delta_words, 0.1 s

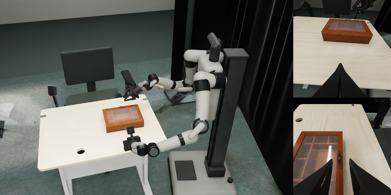R -152 1122 1630, -82 53 -22, -26 0 96, 36. L -107 1156 1247, -30 35 89, 95 -1 33, 0. Base. Camera 1254, 0 56 83, 100 0 0

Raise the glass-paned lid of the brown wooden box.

R right 0 tipaway 0 open 1 L right 0 tipaway 0 B505508495
